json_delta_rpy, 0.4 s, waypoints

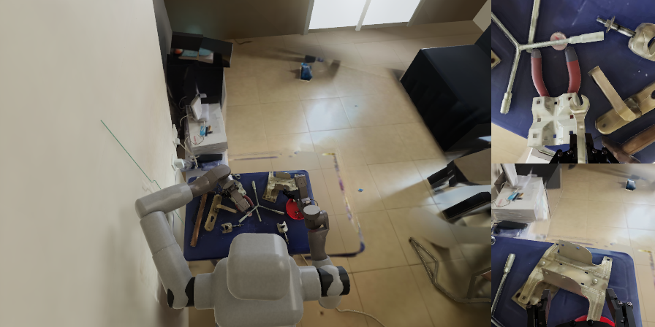R 468 -229 149, 80 13 -58, 16 -99 0, 70. L 467 83 120, 10 -5 -99, -54 84 -9, 10. Camera -83 26 1348, 51 -2 -86, -6 -100 -2

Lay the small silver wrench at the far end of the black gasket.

{"left": {"position": {"x": 62.5, "y": 36.0, "z": 0.0}, "rotation": {"roll": -2.5, "pitch": -0.5, "yaw": 26.1}, "grip": 0.00}}
